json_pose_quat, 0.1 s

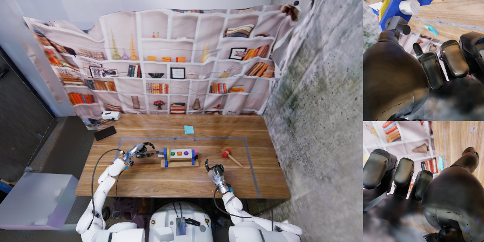R 478 -220 104, 79 0 -61, -51 -55 -66, 91, tips 31 -115 241, 30 -226 240, 36 -146 143, 59 -145 137, 72 -151 119. L 565 199 161, -2 -88 -48, 100 1 -6, 31, tips -44 153 224, -44 196 223, -21 159 126, 2 160 127, 18 171 111. Camera -65 37 1289, 62 -3 -78, -2 -100 2
{"right": {"position": [0.478, -0.220, 0.104], "rotation": [0.210, -0.790, 0.425, -0.388], "gripper": 0.091, "thumb": [0.031, -0.115, 0.241], "index": [0.030, -0.226, 0.240], "middle": [0.036, -0.146, 0.143], "ring": [0.059, -0.145, 0.137], "little": [0.072, -0.151, 0.119]}, "left": {"position": [0.565, 0.199, 0.161], "rotation": [0.346, 0.595, 0.621, -0.376], "gripper": 0.031, "thumb": [-0.044, 0.153, 0.224], "index": [-0.044, 0.196, 0.223], "middle": [-0.021, 0.159, 0.126], "ring": [0.002, 0.160, 0.127], "little": [0.018, 0.171, 0.111]}}

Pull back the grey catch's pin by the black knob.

{"right": {"position": [0.481, -0.204, 0.099], "rotation": [0.189, -0.808, 0.358, -0.428], "gripper": 0.094}, "left": {"rotation": [0.345, 0.595, 0.620, -0.377], "gripper": 0.032}}
